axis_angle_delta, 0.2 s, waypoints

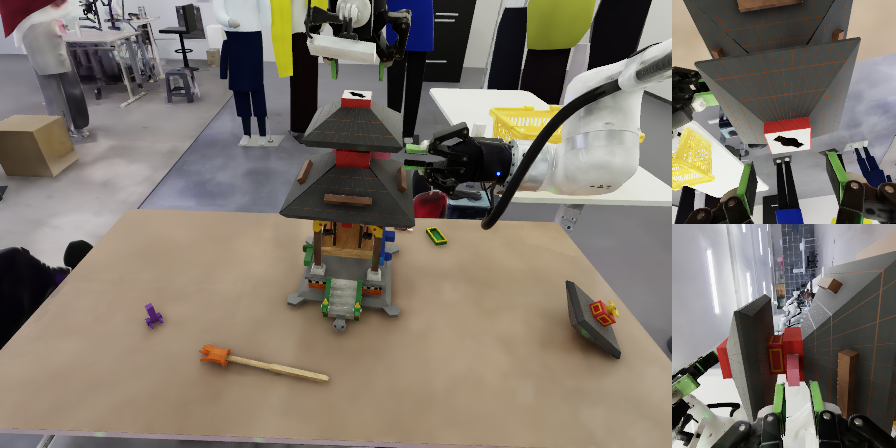R 517 -108 297, 9 100 0, 1 0 -100, 25. L 508 -3 440, 49 -7 -87, 11 99 -2, 68. Camera -101 18 577, 82 1 -57, 3 -100 2

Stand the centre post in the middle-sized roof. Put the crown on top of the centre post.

right position: -0.1 -0.1 0.4; rotation: 0.83 -0.07 0.56 0.3; gripper: 2.5
left position: 0.0 0.0 0.0; gripper: 6.8
